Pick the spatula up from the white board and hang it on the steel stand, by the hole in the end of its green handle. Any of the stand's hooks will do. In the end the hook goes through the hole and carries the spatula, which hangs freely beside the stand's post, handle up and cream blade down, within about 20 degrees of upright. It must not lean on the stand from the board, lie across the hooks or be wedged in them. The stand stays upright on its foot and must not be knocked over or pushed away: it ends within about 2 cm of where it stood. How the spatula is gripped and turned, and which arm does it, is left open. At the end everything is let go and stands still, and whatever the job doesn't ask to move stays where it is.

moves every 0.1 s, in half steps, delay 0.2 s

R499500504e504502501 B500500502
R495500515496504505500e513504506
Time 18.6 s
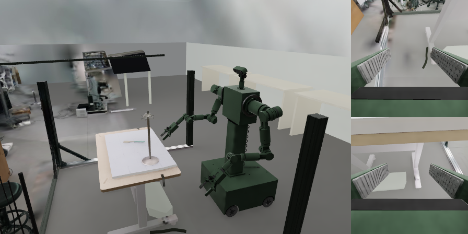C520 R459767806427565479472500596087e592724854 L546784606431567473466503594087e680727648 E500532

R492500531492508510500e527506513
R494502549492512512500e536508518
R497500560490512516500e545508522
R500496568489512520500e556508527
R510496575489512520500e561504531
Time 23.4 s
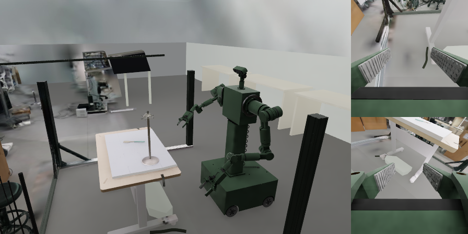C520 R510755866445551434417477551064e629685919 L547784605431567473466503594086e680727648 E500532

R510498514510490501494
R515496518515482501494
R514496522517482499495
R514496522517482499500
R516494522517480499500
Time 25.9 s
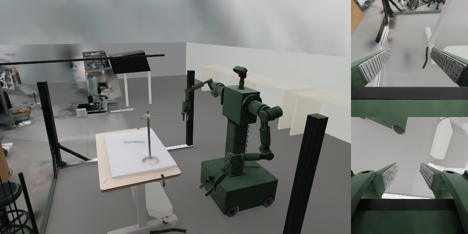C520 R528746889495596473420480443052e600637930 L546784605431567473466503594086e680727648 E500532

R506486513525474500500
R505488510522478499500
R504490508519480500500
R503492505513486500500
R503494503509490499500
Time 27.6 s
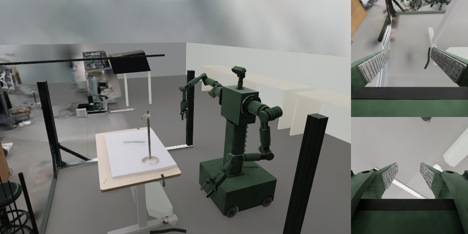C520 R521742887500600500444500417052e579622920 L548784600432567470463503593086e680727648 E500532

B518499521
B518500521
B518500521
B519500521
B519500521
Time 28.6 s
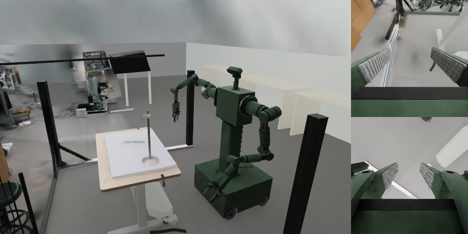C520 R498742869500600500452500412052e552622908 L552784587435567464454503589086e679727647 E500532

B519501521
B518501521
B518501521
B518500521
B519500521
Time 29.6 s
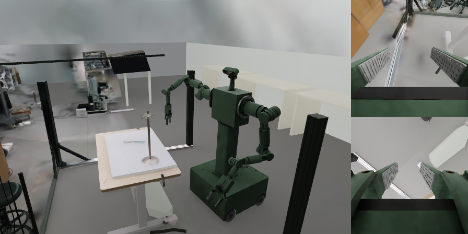C520 R477742849500600500461500408052e527622894 L558784574439567458445503584086e679727646 E500532

B519500521
B519500521
B519500521
B519500521
B519500521
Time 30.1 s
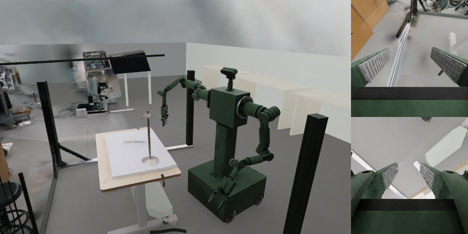C520 R467742839500600500466500406052e515622885 L562784567441567455442503581086e678727645 E500532

B519500521
B519501521
B519501521
B518501521
B518500521
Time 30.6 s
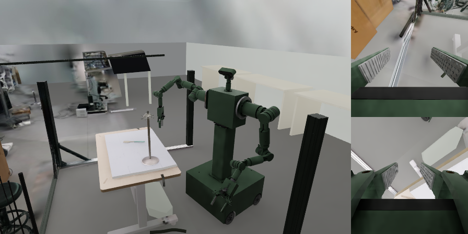C520 R457742827500600500470500404052e503622876 L565784561444567452438503578086e678727645 E500532

B518500521
B519500521
B519500521
B519500520
B519500520
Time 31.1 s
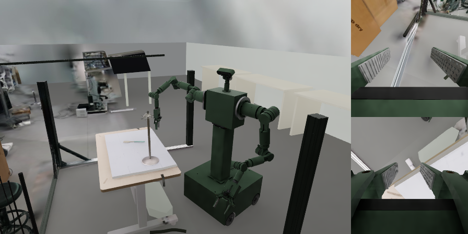C520 R448742816500600500475500403052e492622867 L570784555446567449434503575086e678727644 E500532

B519500521
B519500521
B519500521
B519500521
B519500521
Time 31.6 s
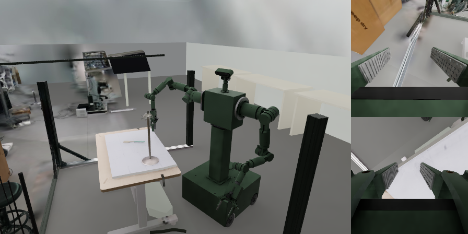C520 R440742804500600500480500402052e481622857 L574784549448567447430503572086e678727643 E500532

B519500521
B519500521
B519500521
B519500521
B519500521
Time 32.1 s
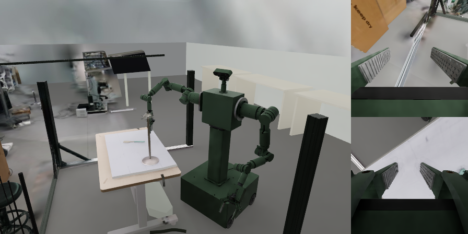C520 R432742791500600500485500401052e470622846 L579784543451567444427503568086e678727643 E500532

B519500520
B519500520
B519500521
B519500521
B519500521
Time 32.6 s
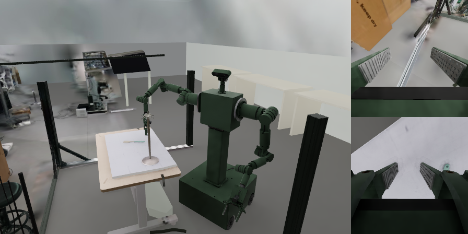C520 R425742779500600500489500401052e461622836 L583784538454567442424503565086e678727642 E500532

B519500521
B519500521
B519500521
B519500521
B514500515
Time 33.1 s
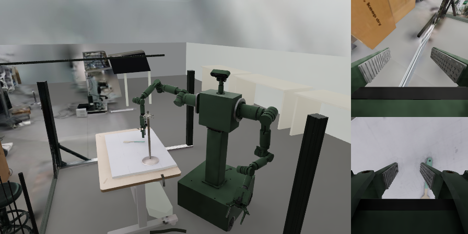C520 R419742765500600500494500400052e452622824 L589784533457567440421503561086e678727642 E500532

B509500509
hold
hold
hold
hold
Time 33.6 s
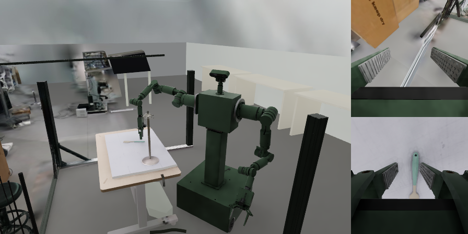C520 R415742757500600500498500400052e446622816 L592784530459567438419503558086e678727641 E500532

hold
R501502494
R503504488
R503508488
R502510489500498500500
R501510492
R502508493
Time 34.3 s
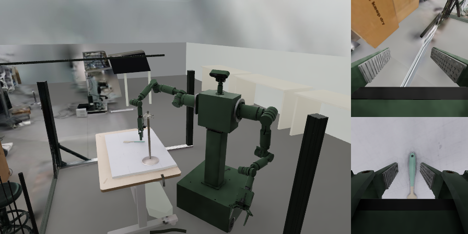C520 R416743754500600500498500400052e444619813 L592784530459567438419503558086e678727641 E500532

R502508496500498500496
R500510497
R500510500
R500508500
R502508499
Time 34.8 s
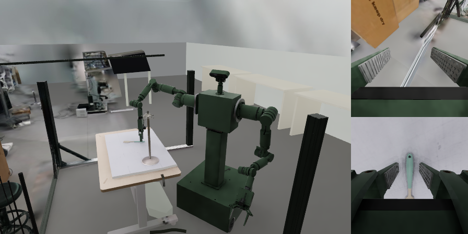C520 R416745753500600499499499400048e443618810 L592784530459567438419503558086e678727641 E500532

R500506500
R500506500
hold
R500504500
R500504500
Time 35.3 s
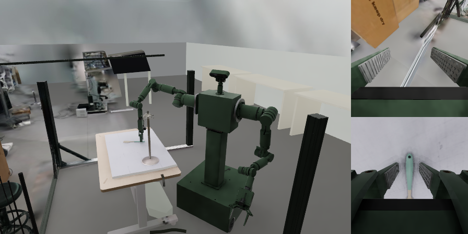C520 R416747752500600499499499400048e442617809 L592784530459567438419503558086e678727641 E500532

R500504500
R500506500
R500506500
R500504500
R500504500
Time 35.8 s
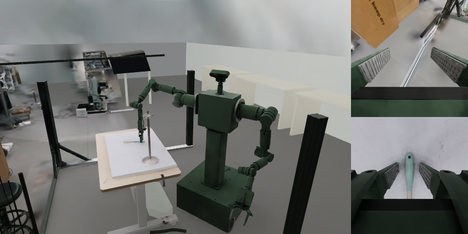C520 R416748752500600499499499400048e442617808 L592784530459567438419503558086e678727641 E500532

R500506500
R501506502
R501504502
R500504500
hold
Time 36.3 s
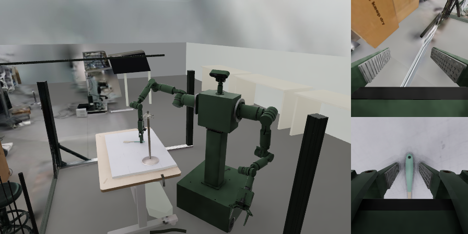C520 R416749752500600499499499400048e441617807 L592784530459567438419503558086e678727641 E500532

hold
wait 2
R500500500500500500495
R500500500500500500495
R500502500500500500492
R500502500500500500492
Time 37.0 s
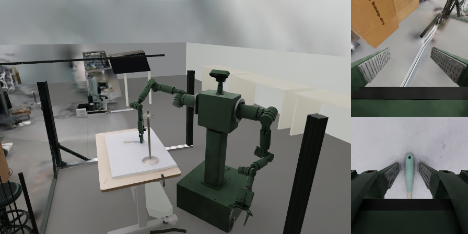C520 R416750752500600499499499400045e441617807 L592784530459567438419503558086e678727641 E500532

R500500500500500500492
R500500500500500500492
R500500500500500500492
R500500500500500500492
R500502500500500500492
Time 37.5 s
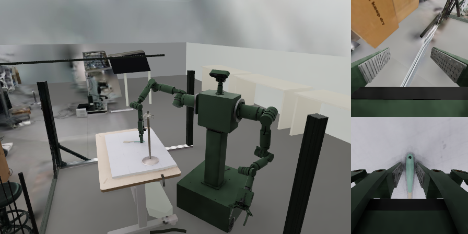C520 R416750753500600500499500400030e441617807 L592784530459567439419503558086e678727641 E500532

R500500500500500500492
R500498500500500500492
R500498500500500500492
R500498500500500500492
R500500500500500500495
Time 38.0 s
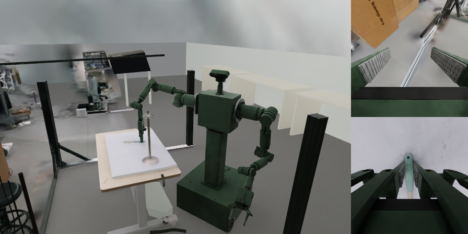C520 R416749753500600500499500400018e442617808 L592784530459567439419503558086e678727641 E500532

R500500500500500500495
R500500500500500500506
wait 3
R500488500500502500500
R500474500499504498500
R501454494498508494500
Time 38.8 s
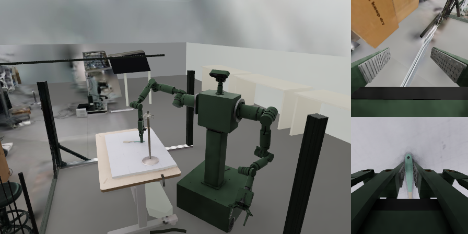C520 R416748753500600500499500400018e442617808 L592784530459567439419503558086e678727641 E500532

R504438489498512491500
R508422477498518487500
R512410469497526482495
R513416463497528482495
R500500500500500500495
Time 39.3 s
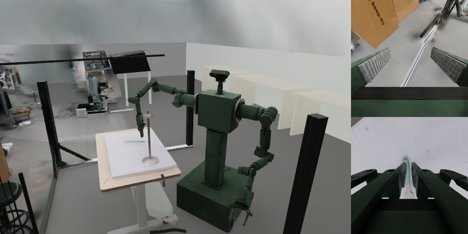C520 R418732750510599498486499401011e444616811 L592784530459567439419503558086e678727641 E500532

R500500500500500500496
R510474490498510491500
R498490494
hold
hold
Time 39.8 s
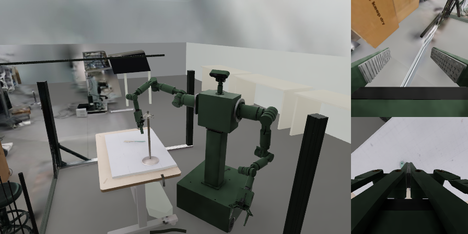C520 R419725747515599496478499402000e444614809 L593784530459567438419503558086e678727641 E500532

R500502500500500500506
R499510508501498502540
R496518515501496504540
R495516514500496503540
R497518512501494504524
R497524512502490509511
R497526512502488509505
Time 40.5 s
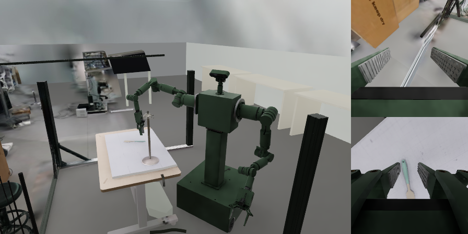C520 R419728749513599497481499402045e445616811 L593784530459567438419503558086e678727641 E500532

R497526512502488509500
R498516507501492504500
R500516503501494504500
R499526506500492507500
R499526506500492507500
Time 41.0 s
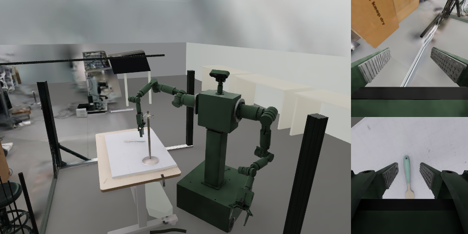C520 R418734752506600499491499400051e445618813 L593784530459567438419503558086e678727641 E500532

R499524506500492507500
R499522506501492504500
R500518503
R501518502
R501516502
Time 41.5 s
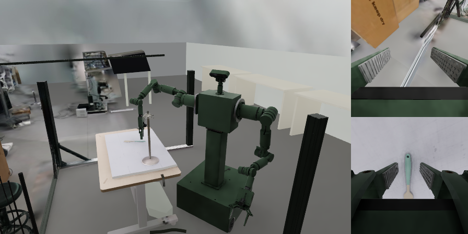C520 R417740753501600499498499400051e445619814 L593784530459567438419503558086e678727641 E500532

R500514503
R500514503
R501512502
R501510502
R500510500
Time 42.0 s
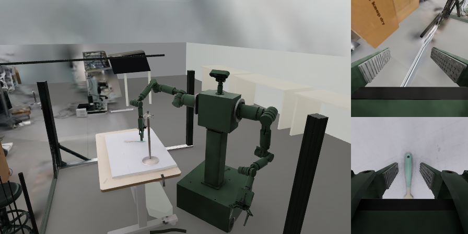C520 R417744753501600499498500400051e444619812 L592784530459567438419503558086e678727641 E500532

R500510500
R501510502
R501508502
R500506500
R500506500
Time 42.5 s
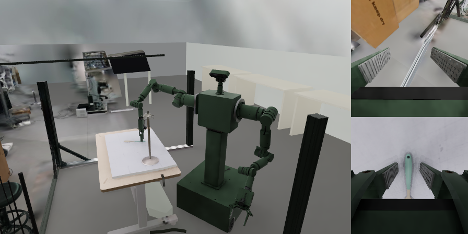C520 R417746754501600500498500400051e443618811 L592784530459567438419503558086e678727641 E500532

R500506500
R500506500501500502495
R500504500501500502495
R501504502500500500495
R500506500
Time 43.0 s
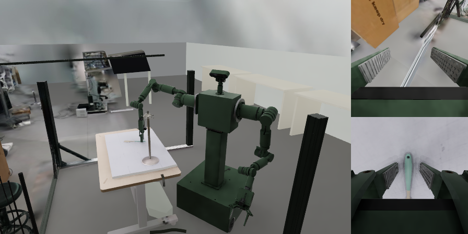C520 R417748754500600500498500400048e443618810 L592784530459567438419503558086e678727641 E500532

R500506500
R500506500
R500504500
R501504502
R500506500
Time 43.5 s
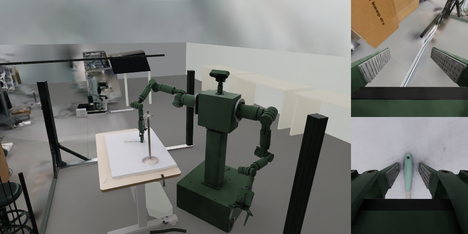C520 R417749754500600500498500400046e442618809 L592784530459567438419503558086e678727641 E500532

R500506500
hold
hold
hold
hold
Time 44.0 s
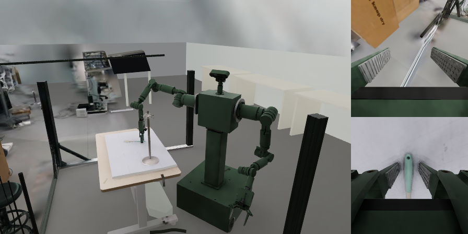C520 R417750754500600500498500400046e442618808 L592784530459567438419503558086e678727641 E500532

hold
R500500500500500500495
R500500500500500500495
R500502500500500500492
R500502500500500500492
R500500500500500500492
R500500500500500500492
R500500500500500500492
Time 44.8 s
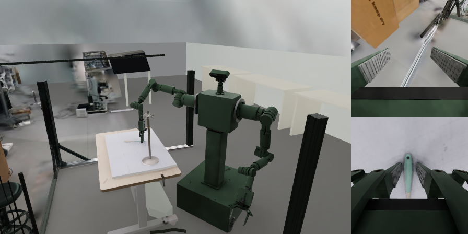C520 R417749754500600500498500400033e442618808 L592784530459567438419503558086e678727641 E500532

R500498503500500500492
R500500500500500500492
R500500500500500500492
R500500500500500500492
R500500500500500500492
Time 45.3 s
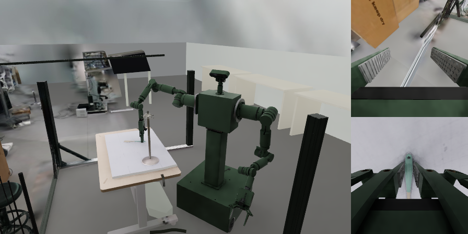C520 R417749754500600500499500400019e442618809 L592784530459567438419503558086e678727641 E500532

R500502500500500500495
R500502500500500500495
R500500500500500500506
hold
hold
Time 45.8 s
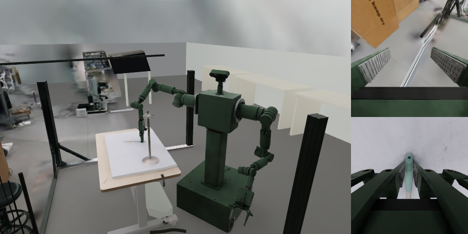C520 R417749754500600500499500400017e442618809 L592784530459567438419503558086e678727641 E500532

hold
R500488500499502498500
R502474499
R501454492499508496500
R503438488498512491500
R506420478498520487500
R512408469497526482500
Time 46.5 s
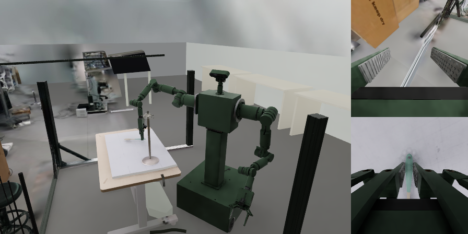C520 R418741753504600500494500400017e444618812 L593784530459567438419503558086e678727641 E500532

R513416463494526482500
R514426462494528482500
R516432461496528481500
R515438459494526482500
R516442458491528482500
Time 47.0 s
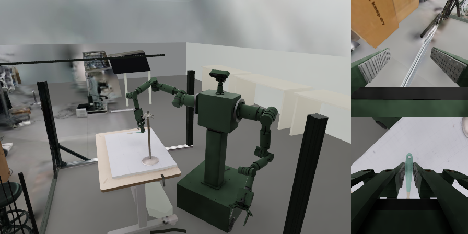C520 R422719745520598493470499405017e445614810 L592784530459567438419503558086e678727641 E500532

R518446457491528482500
R518448457490528483500
R518448457490528483500
R516450458488528484500
R515452456486528485500
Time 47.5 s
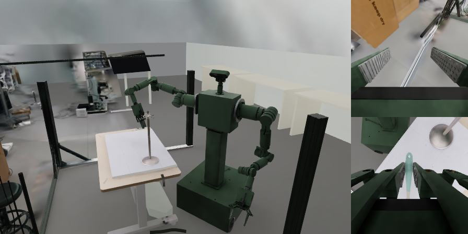C520 R427703733534591477445499416017e445612809 L593784530459567438419503558086e678727641 E500532

R517452455486528485500
R518452454486528485500
R518454454485526486500
R517454455482526486500
R518454457483528487500
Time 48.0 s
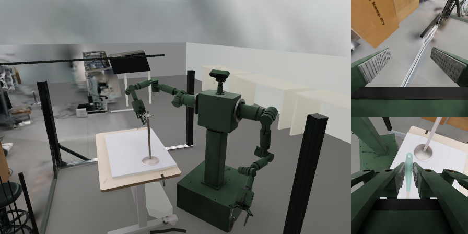C520 R432690720537582457425500434017e447617816 L593784530459567438419503558086e678727641 E500532

R518452454482528489500
R518450454480526490500
R516450454481528491500
R514448452480528493500
R516446454480526493500
